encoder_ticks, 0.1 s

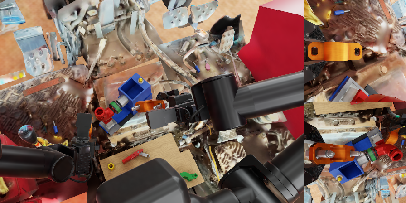R joints 32 -113 -47 -153 -80 60 -9, 381 -183 287, 57 18 -80, 82 -14 55, 38. L joints 65 157 28 -124 130 -15 48, 439 103 89, 53 -5 -84, -37 -91 -18, 38. Camera 7 4 1167, 41 -16 -90, -38 -93 0
2409,759,1511,302,1140,2732,1944,38,2785,3836,2370,633,3525,1879,2595,38

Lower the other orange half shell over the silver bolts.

2437,721,1486,347,964,2716,1846,0,2717,3833,2332,583,3442,1892,2604,0
